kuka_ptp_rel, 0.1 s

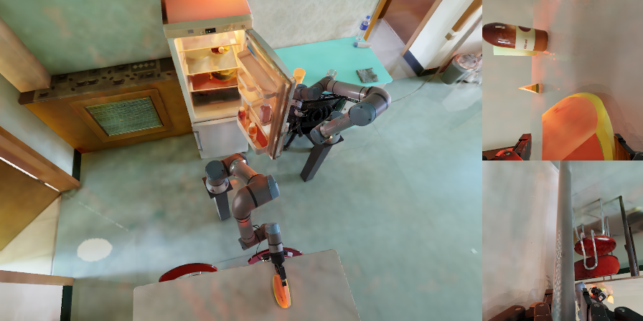R joints 103 -113 140 -77 -42 -137, 68 -91 179, -59 64 -50, -74 -67 1, 33. L joints 272 -41 114 -228 -105 -83, -711 360 50, -89 22 -41, 40 -10 -91, 88. Camera -668 588 1579, 42 -20 -88, -43 -90 0

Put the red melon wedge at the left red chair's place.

R: GRIP(33.5)
L: PTP_REL {A1 0.14, A2 -0.33, A3 0.68, A4 -0.30, A5 -0.08, A6 0.08}
